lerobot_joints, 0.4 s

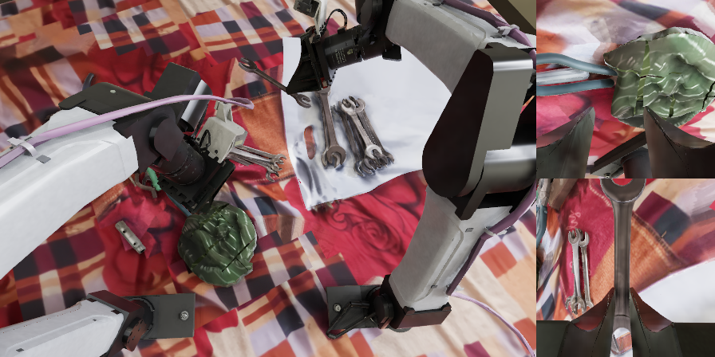R joints 3 127 100 -50 -58 -39, 435 -77 114, 8 85 -51, 79 -37 -49, 13. L joints -25 89 60 -58 11 15, 205 111 98, -4 -19 -98, -63 -76 17, 45. Camera 104 -8 584, 27 -3 -96, -4 -100 2
{"right_j1.pos": 2.9, "right_j2.pos": 126.9, "right_j3.pos": 100.4, "right_j4.pos": -49.6, "right_j5.pos": -58.0, "right_j6.pos": -39.4, "right_grip.pos": 14, "left_j1.pos": -24.6, "left_j2.pos": 89.5, "left_j3.pos": 59.9, "left_j4.pos": -58.1, "left_j5.pos": 10.8, "left_j6.pos": 14.5, "left_grip.pos": 52}

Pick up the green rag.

{"right_j1.pos": 2.9, "right_j2.pos": 126.9, "right_j3.pos": 100.4, "right_j4.pos": -49.6, "right_j5.pos": -58.0, "right_j6.pos": -39.4, "right_grip.pos": 0, "left_j1.pos": -23.6, "left_j2.pos": 91.9, "left_j3.pos": 58.6, "left_j4.pos": -57.0, "left_j5.pos": 12.5, "left_j6.pos": 19.1, "left_grip.pos": 52}
